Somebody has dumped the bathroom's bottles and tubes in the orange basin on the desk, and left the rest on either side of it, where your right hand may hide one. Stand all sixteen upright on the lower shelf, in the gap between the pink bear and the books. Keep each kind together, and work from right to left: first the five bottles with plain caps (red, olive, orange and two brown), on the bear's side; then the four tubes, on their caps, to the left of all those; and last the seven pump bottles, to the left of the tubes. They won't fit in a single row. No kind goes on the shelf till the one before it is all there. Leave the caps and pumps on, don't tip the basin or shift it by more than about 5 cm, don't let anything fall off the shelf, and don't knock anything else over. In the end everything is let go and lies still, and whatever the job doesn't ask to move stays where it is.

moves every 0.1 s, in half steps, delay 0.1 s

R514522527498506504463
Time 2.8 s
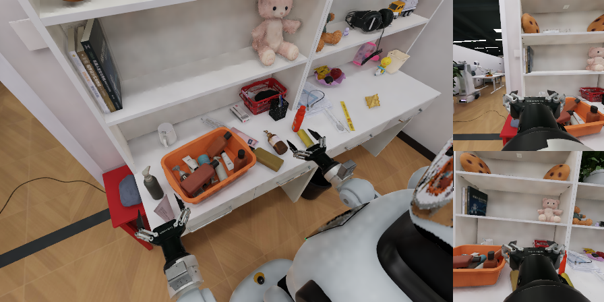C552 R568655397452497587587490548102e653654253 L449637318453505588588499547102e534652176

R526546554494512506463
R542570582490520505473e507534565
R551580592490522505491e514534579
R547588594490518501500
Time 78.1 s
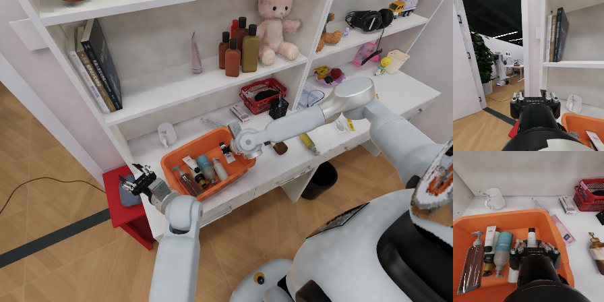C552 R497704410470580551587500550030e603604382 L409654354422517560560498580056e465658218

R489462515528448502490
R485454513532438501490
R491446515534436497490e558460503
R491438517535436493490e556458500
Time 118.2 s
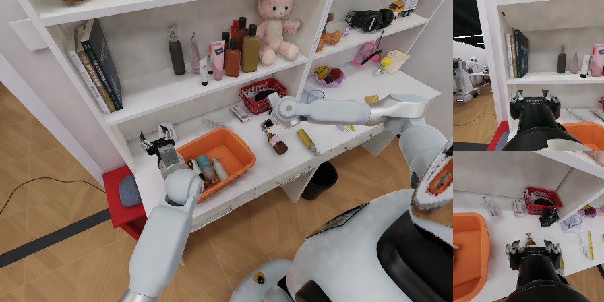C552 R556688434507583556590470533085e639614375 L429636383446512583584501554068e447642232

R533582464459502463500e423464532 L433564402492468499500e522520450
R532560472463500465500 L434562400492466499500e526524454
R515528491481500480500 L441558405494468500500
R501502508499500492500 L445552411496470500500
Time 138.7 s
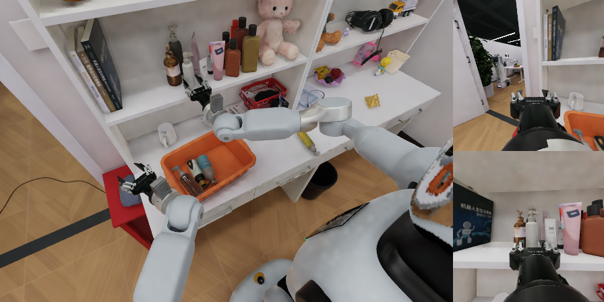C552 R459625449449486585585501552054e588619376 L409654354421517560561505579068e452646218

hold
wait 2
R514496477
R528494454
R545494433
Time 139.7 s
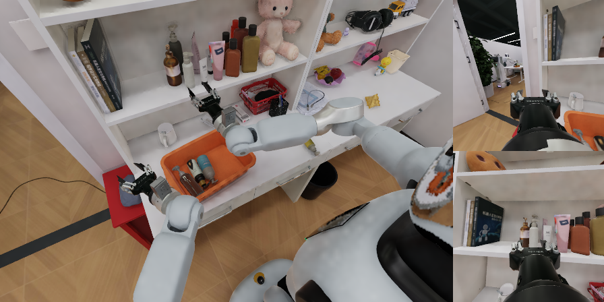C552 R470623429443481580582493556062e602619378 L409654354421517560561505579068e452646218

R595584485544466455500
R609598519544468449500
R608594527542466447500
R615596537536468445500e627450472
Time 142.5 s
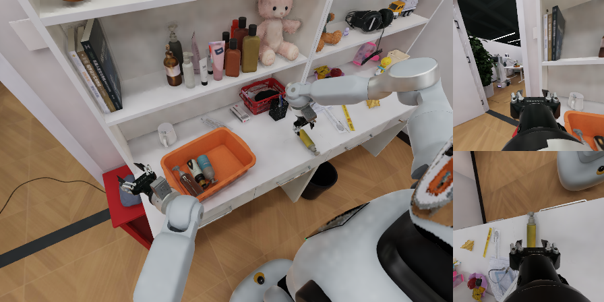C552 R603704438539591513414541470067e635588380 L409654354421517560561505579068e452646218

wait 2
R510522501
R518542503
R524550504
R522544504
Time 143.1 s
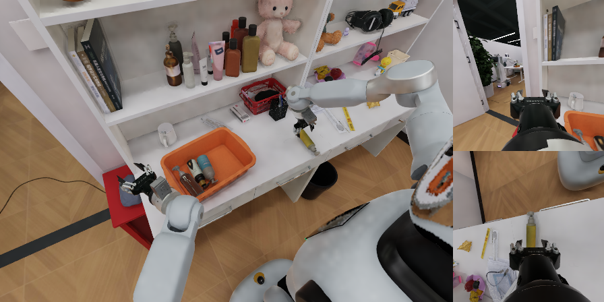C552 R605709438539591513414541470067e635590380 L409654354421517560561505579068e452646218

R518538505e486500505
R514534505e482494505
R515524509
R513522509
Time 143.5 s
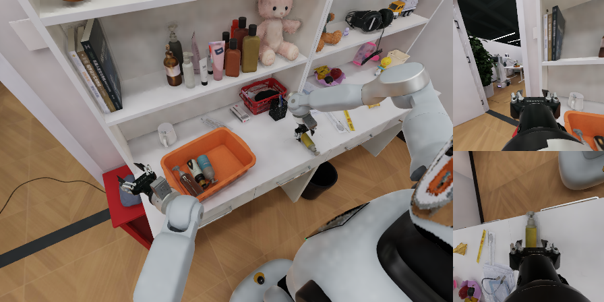C552 R608717438539591513414541470067e632592380 L409654354421517560561505579068e452646218

R512524505
R510522503e484496505
R506512502500500500460e486490503
R504500504502500500460
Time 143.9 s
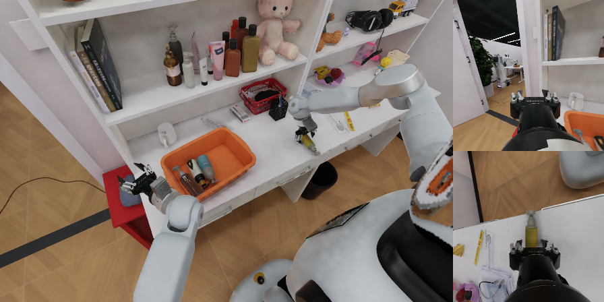C552 R610722439539591513414541470062e631593381 L409654354421517560561505579068e452646218

R502500502502500500460
R500498500500500500460
R502498500500500500460
R502498500500500500460
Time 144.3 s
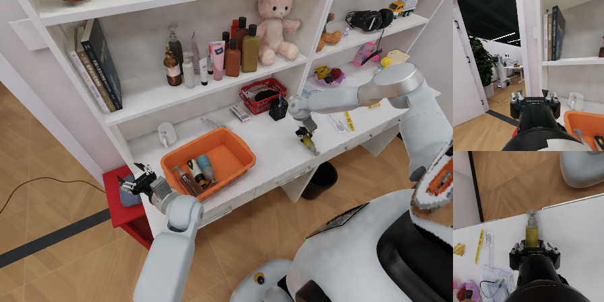C552 R610722439539591513414541470041e630592381 L409654354421517560561505579068e452646218

R502480502
R502462502
R504444502
R506436500
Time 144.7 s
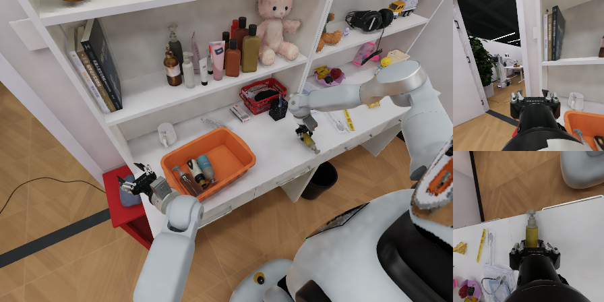C552 R609717439539591513414541469041e631590381 L409654354421517560561505579068e452646218

R506458502e508464497
R506484502e498478500
R508498501
R494500500
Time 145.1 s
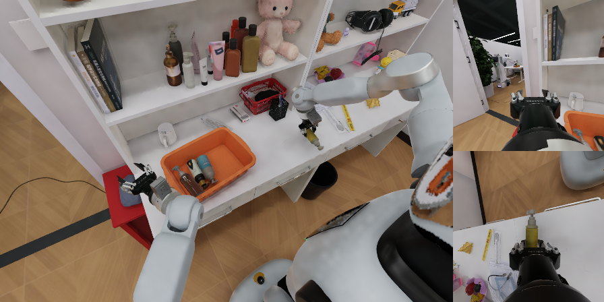C552 R611711439539591513414541470041e633585380 L409654354421517560561505579068e452646218

R492498501
R494498502
hold
hold
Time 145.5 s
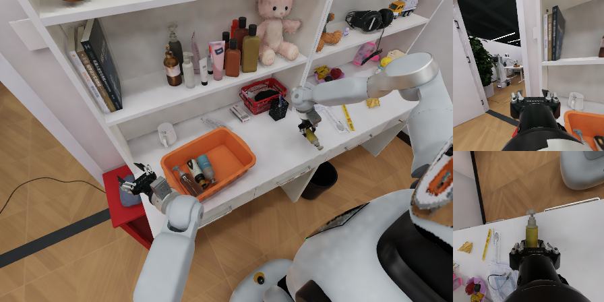C552 R611710439539591513414541470041e633584380 L409654354421517560561505579068e452646218

hold
R480496498501512518490
R460492499503524534490
R446482500502536550490
R438478495499540558490
R424468496497542564490
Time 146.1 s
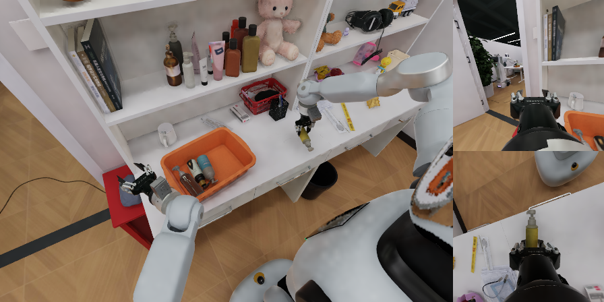C552 R599709438515598509402516486041e641584377 L409654354421517560561505579068e452646218

R416464493495540566490
R406458493493538568490
R403454488491536569490
R399448484489534567490
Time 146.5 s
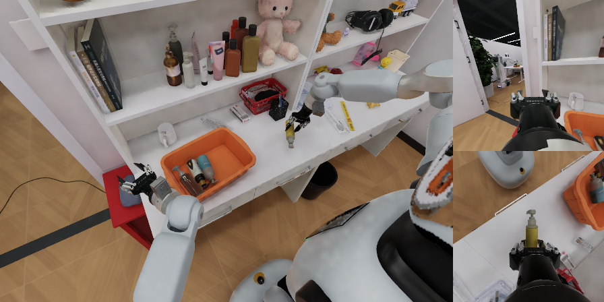C552 R576700437469595506406468513041e654586371 L409654354421517560561505579068e452646218

R397444482487534567490
R391438479487532565490
R395438478485530563490
R394434476483526559490
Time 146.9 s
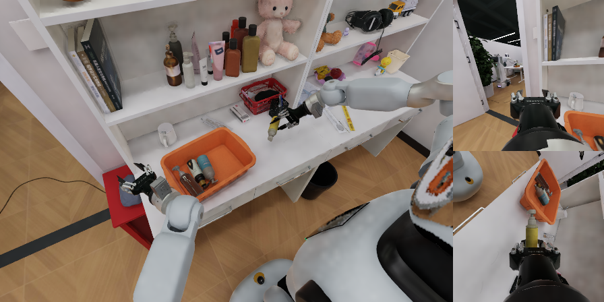C552 R551687433430570511437431537041e661590367 L409654354421517560561505579068e452646218

R396432474483526557490e509536493
R396428474482526555490e504540496
R398426470480524553490
R398424472480524551490
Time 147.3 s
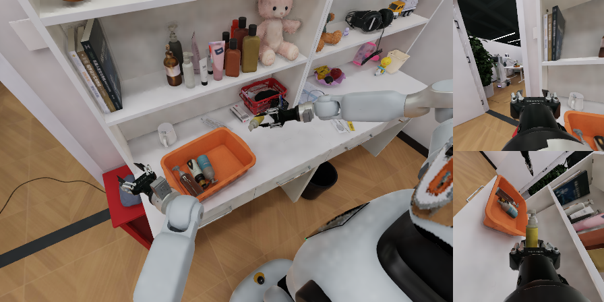C552 R529671430410538520478419555041e661596367 L409654354421517560561505579068e452646218

R387422463478522550490
R385420459476522548490
R389418461474524548490
R389414459472524546490e442560524
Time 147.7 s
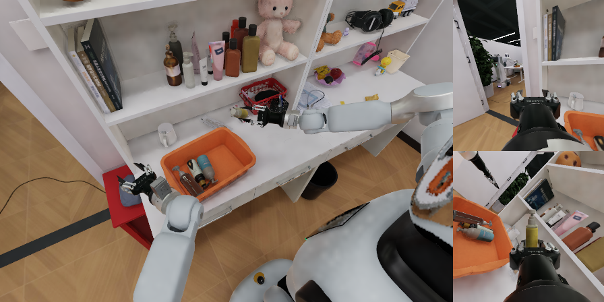C552 R508654426407509535518428567041e654603370 L409654354421517560561505579068e452646218

R391414457472524544490e430568521
R393408459470526544490
R391408459469526542490
R393404461465530537490
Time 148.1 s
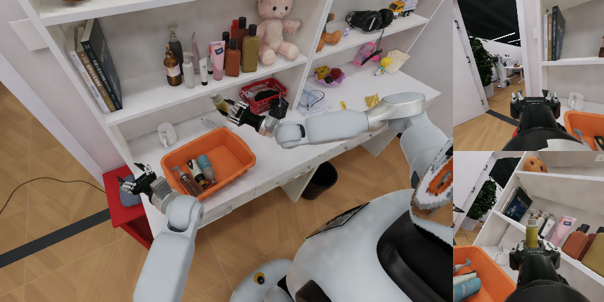C552 R487637421416491554552453572041e637614375 L409654354421517560561505579068e452646218

R394402466463534535490
R390400475461538531490e318568490
R386406491456542527490e290558469
R403438534464532519490
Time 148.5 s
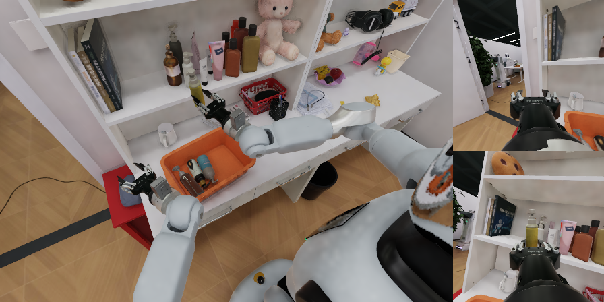C552 R469621417434491574575482564041e610624377 L409654354421517560561505579068e452646218

R414468569479520510490
R450500596490514503490
R459504583498506502490
R473512568
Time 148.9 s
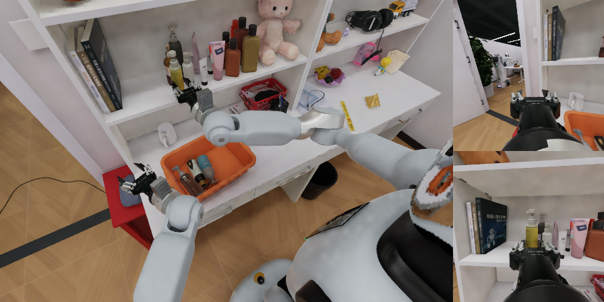C552 R451614428447500585585500553041e582625372 L409654354421517560561505579068e452646218

R477512556
R481512539
R486514529
R493516515
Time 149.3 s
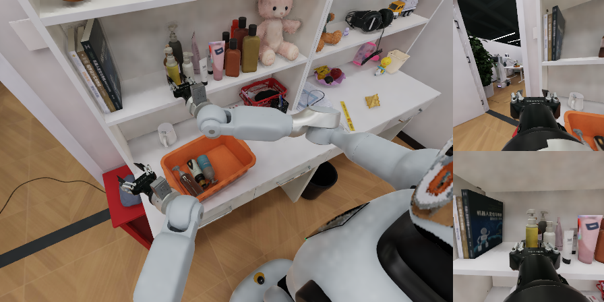C552 R446617438448500585585500552041e578624371 L409654354421517560561505579068e452646218

R500516506
R500514500
R500512498
R500506500
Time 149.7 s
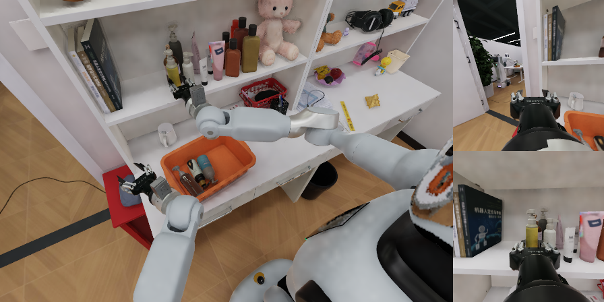C552 R446619439448500585585500552041e577624370 L409654354421517560561505579068e452646218

hold
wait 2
R500504500
R500508500
R500506500500500500517
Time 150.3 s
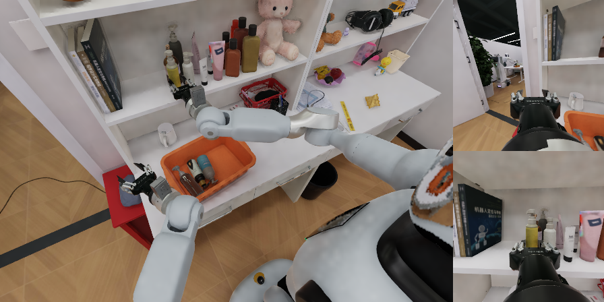C552 R446620439448500585585500552041e577624370 L409654354421517560561505579068e452646218

R500506500500500500517
R500506500500500500515
R500508500498500498505
R500506500
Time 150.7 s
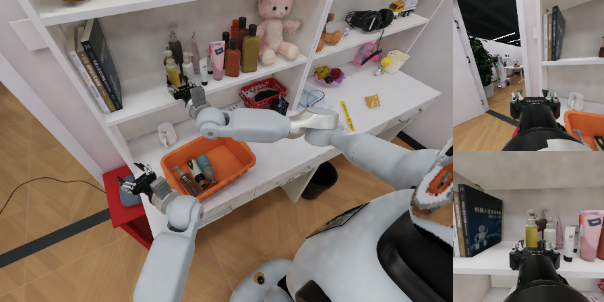C552 R446620439448499585585500552056e577625370 L409654354421517560561505579068e452646218

R500504500
hold
R514496479
R526490456
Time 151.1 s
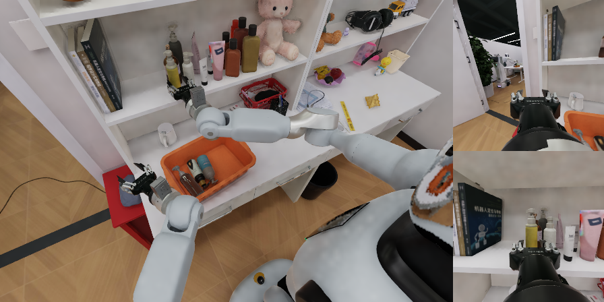C552 R446620438448500585585500552056e578625370 L409654354421517560561505579068e452646218

R543488439
R555492436
R577504434498500502500
R595516437496502506500
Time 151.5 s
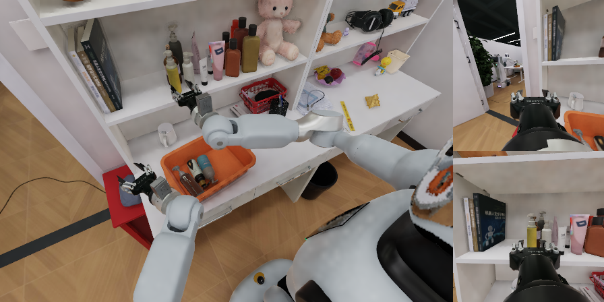C552 R454618425448500585585501552056e584628371 L409654354421517560561505579068e452646218

R618538477492506505500
R622548504490506505500
R632554534490512503500e608554480
R629556538490514501500e603556470
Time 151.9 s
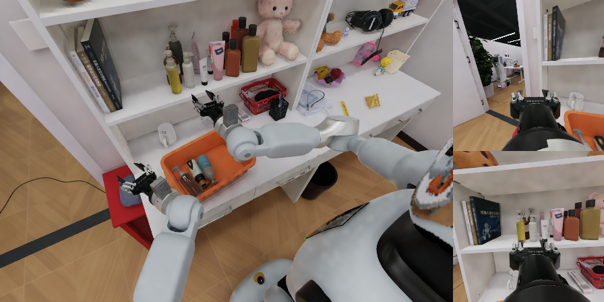C552 R475625420451503587587507549056e601635371 L409654354421517560561505579068e452646218

R627562542490516499500
R627556546494516498500
R627554546494516496500
R629554546494516494500e595522465
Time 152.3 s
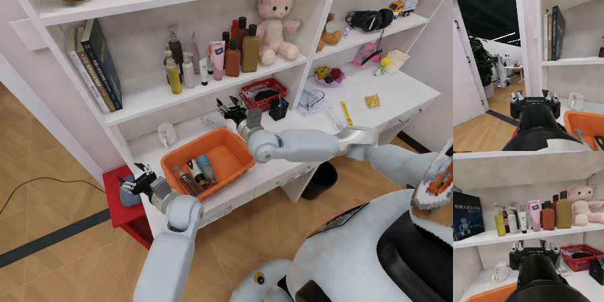C552 R498636428459508591591510540056e619642366 L409654354421517560561505579068e452646218

R629552546497516492500e594522457
R629558544495516492500
R629554542497516490500
R629550542499514488500
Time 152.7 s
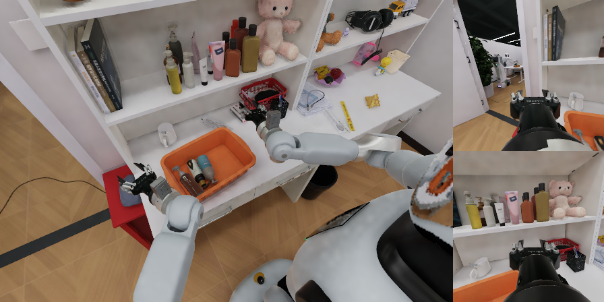C552 R519646435468513594595508531056e635644361 L409654354421517560561505579068e452646218

R621548538499512488500e583486464
R618542535497512488500e577486462
R573526520499508492500 L518520522495502490513
R533504511 L539540541490504477513
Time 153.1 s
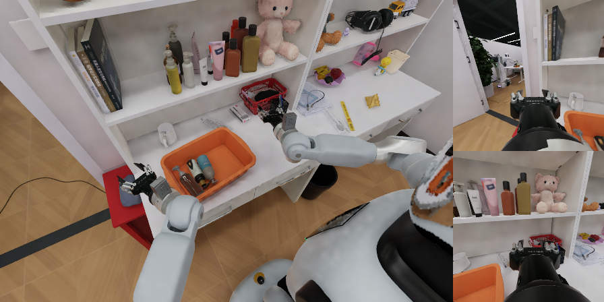C552 R543657442477517596597501523056e650641355 L410655355422519560561505579070e452646220

R510496503 L558552559484506473510
R510498503 L567560565480508472500
R510498505 L577564570478512472500e529534585
R510496505 L581568567474512472500
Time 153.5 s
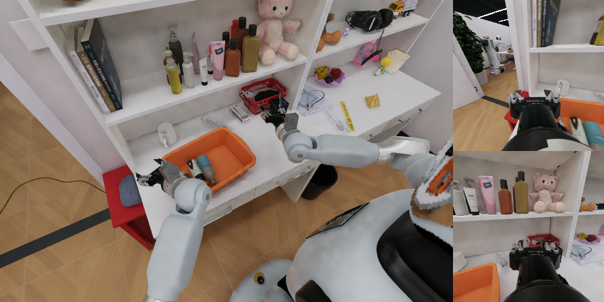C552 R545657442478517596597501522056e652641354 L423667367431541560566502575082e456652233

R508496505 L583568563472514476500
R504498502 L585564563470514478500e511496593
Re503508492 L590566555466516479500e508486599
Re501510490 L592558553465516483500
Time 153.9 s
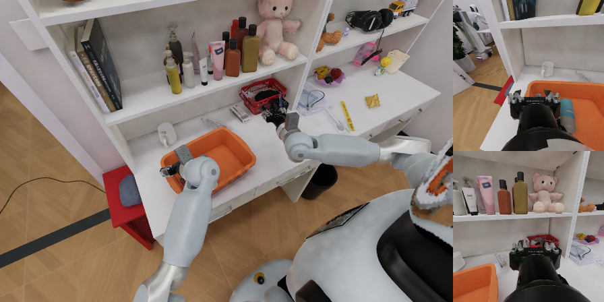C552 R546657443479517596598500522056e652640354 L442681380447565555574504567082e461655252

L597562548463516485500
R492502497 L601562544461516487500e491434614
R494502498 L595552536458514497500e500420624
R496502498 L600548530454512502500
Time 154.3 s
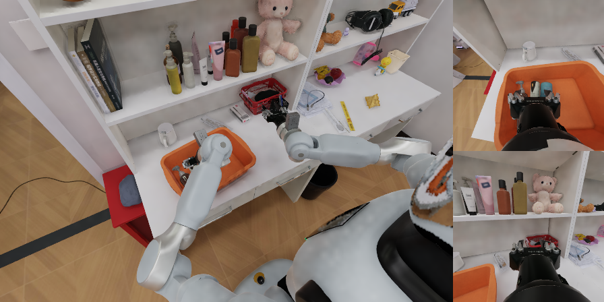C552 R546657443479517596598500522056e653641353 L464694390462583540583512555082e463645275

L587536513454504518500
L552514500457498541500
L512504497473498534500e559356611
L483492507492498519500e531436545
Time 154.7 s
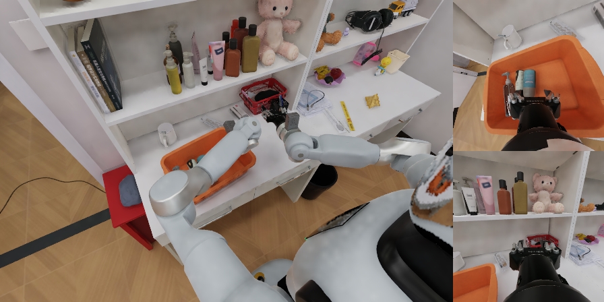C552 R546657443478517596598500522056e652642353 L485702392455588517583535544082e468618303

L468496499500496506500
L492500497
hold
hold
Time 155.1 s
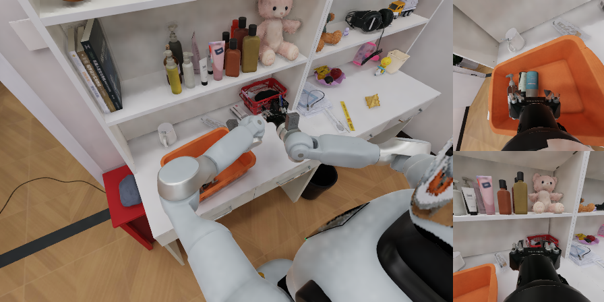C552 R546657443478517596598500522056e652642353 L482701392450585515580540544082e471611307

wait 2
L490520501500502500500
L482540503500506500500
L474548500
L474542502e505486508
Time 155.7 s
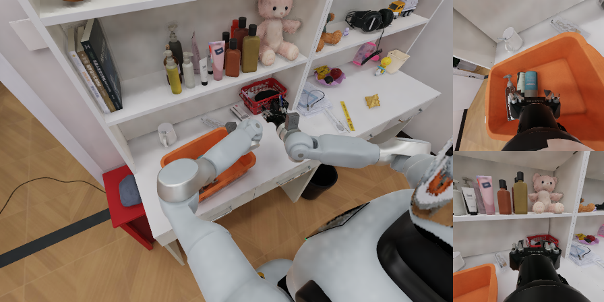C552 R546657443478517596598500522056e652642353 L480706393451585516582539542082e471612307

L476536504e509478513
L473526508
L479524506
L483524507
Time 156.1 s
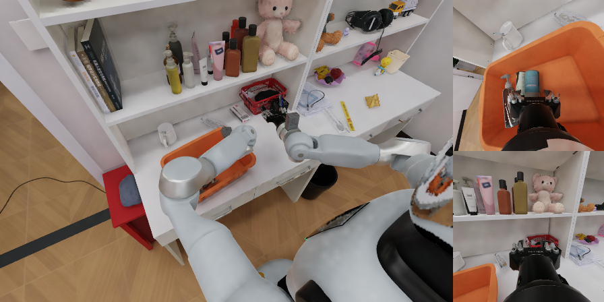C552 R546657443479517596598500522056e652642353 L476712393451585516582539542082e471611308

L486522505
L486522503e509496507
L494512502500502502460e508492507
L496504502500500502460
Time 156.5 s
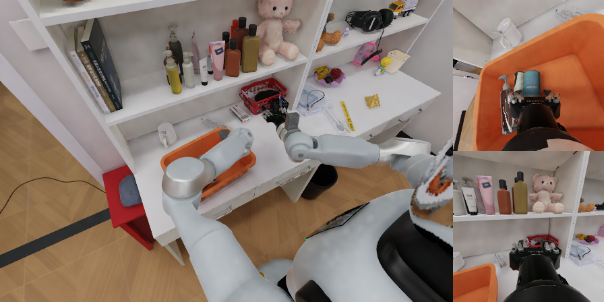C552 R546657443479517596598500522056e652642353 L474717394451585516582540542077e473612308

L498502500498500500460
L500500500500500500460
L500500500500500500460
L500502500500500500460
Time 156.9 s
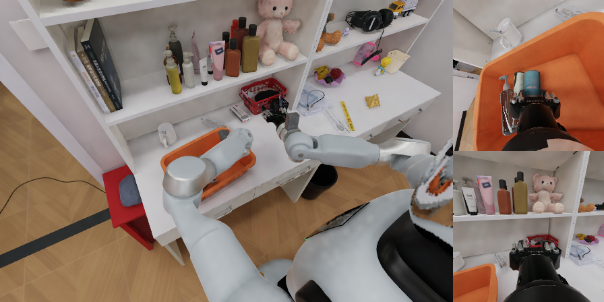C552 R546657443479517596598500522056e652642353 L473717394450585516582540541055e473611309

L500484500
L500468500
L500448504
L500440506
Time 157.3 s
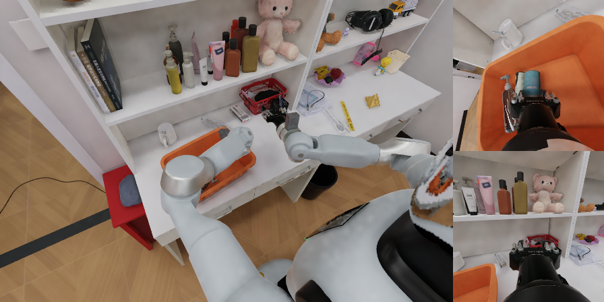C552 R546657443478517596598500522056e652642353 L473714394450585515582540541055e472609308

L500430504
L500422502
L500448504e492458501
L502480504e502476504
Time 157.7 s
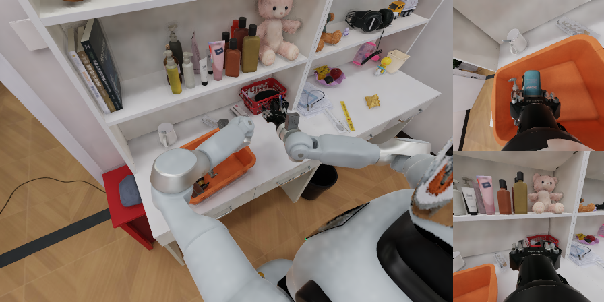C552 R546657443478517596598500522056e652642353 L473701394450585515582540542055e469602308

hold
hold
L504498504
hold
